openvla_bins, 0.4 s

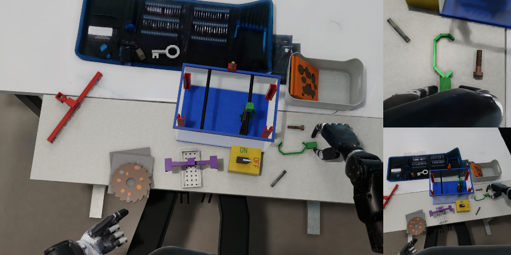R 330 43 1288, -53 24 82, -6 -97 24, 29, tips -33 87 168, -36 138 179, -33 94 115, -52 95 112, -70 99 108. L -173 220 1250, 70 -69 19, 0 27 96, 28, tips 3 89 164, 5 141 177, 14 99 111, 32 102 111, 50 107 111. Camera 1279, 0 -25 -97

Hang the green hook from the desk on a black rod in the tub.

128 129 133 128 127 128 0 128 131 127 128 122 127 128 128 128 128 128 128 128 128 128 128 128 128 128 128 128 76 128 128 128 128 128 128 128 128 128 128 128 128 128 128 128
